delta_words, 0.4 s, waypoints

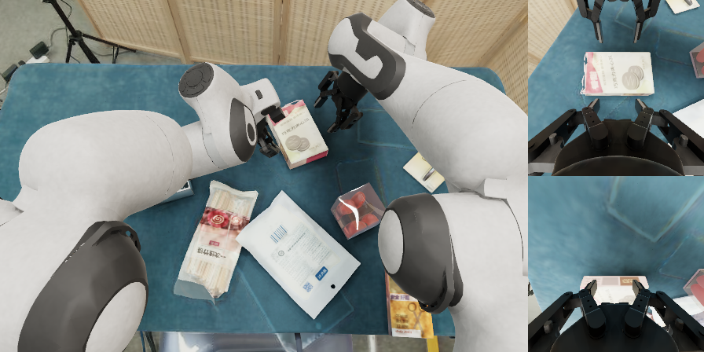R 155 792 475, -39 91 -16, 38 0 -93, 70. L 12 791 416, 38 91 16, 38 0 -92, 70. Camera 844, 0 93 37, 100 0 0

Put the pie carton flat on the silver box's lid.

R left 11 down 31 near 5 tipaway 0 open 1 L right 12 down 30 away 4 tipaway 0 open 1
